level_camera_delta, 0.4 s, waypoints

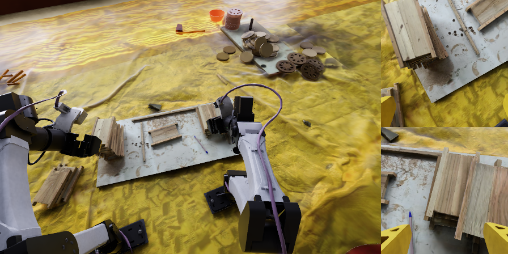R 100 590 435, -33 66 68, 91 3 42, 65. L -353 482 277, 15 88 45, 97 -4 -26, 94. Camera 740, -2 83 56, 100 3 0

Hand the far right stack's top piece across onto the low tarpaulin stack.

R537498521501532506530 L500499500500500500500
